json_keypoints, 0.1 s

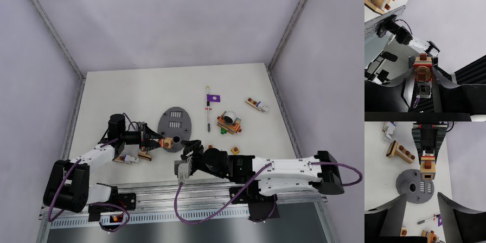R 143 -7 203, 49 81 -33, 64 -7 77, 60. L 199 77 180, 6 -98 -18, 63 -10 77, 31. Camera -179 4 974, 50 -2 -86, -6 -100 -1
{"right": {"points": [85.0, -104.2, 243.1, 117.9, -4.4, 172.8, 168.7, -9.9, 234.1]}, "left": {"points": [192.2, 194.9, 201.6, 215.2, 74.4, 199.5, 183.4, 79.7, 160.3]}}

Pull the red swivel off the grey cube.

{"right": {"points": [106.2, -82.6, 240.7, 138.7, 20.0, 174.5, 188.6, 13.1, 235.8]}, "left": {"points": [192.1, 194.9, 201.5, 205.5, 76.0, 187.5, 193.0, 78.1, 172.0]}}
